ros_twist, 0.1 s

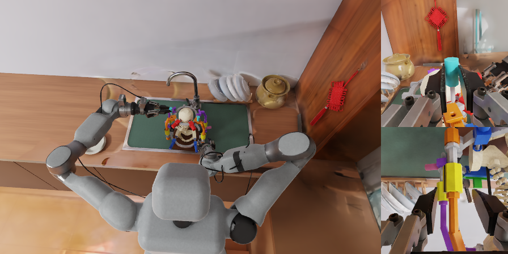R 462 -73 161, 80 10 -59, -11 99 1, 43. L 524 114 324, 4 -100 -3, -100 -4 -1, 14. Camera -163 -35 1227, 55 3 -84, 6 -100 0

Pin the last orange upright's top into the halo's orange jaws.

right_twist: {linear: {x: 0.003, y: -0.002, z: 0.002}, angular: {x: 0.00, y: 0.00, z: 0.00}}
right_gripper: {position: 0.043}
left_twist: {linear: {x: 0.001, y: -0.008, z: -0.019}, angular: {x: 0.00, y: 0.00, z: 0.00}}
left_gripper: {position: 0.000}
